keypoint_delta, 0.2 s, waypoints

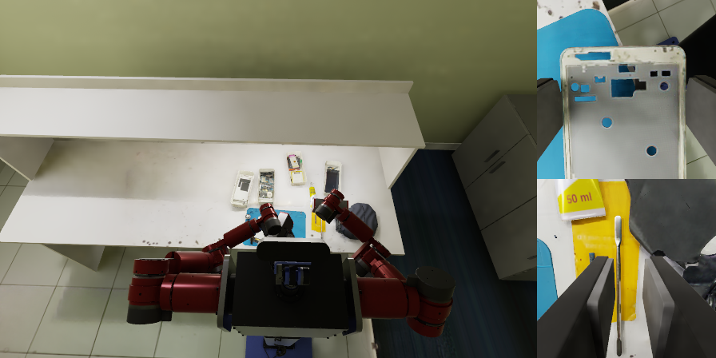R 266 1257 604, 2 98 21, 100 0 -8, 17. L 77 1283 461, 34 93 -16, -44 0 -90, 73. Camera 1329, -1 85 53, 100 1 0

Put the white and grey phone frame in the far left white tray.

R500500500504500500495500501 L477469520529500522494497509
